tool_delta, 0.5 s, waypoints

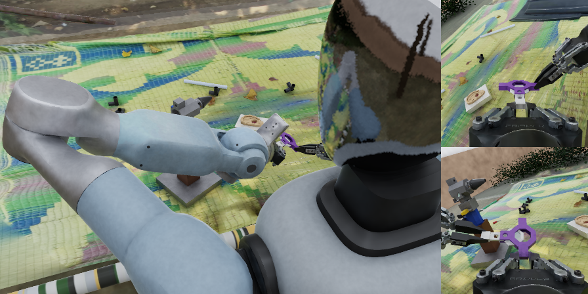R 209 737 832, -86 31 41, 51 37 78, 16. L 144 700 801, 35 58 73, 67 39 -63, 15. Camera 883, 0 66 75, 100 0 0

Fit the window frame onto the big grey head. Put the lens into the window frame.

R500500500500500500484 L503501513500500500485
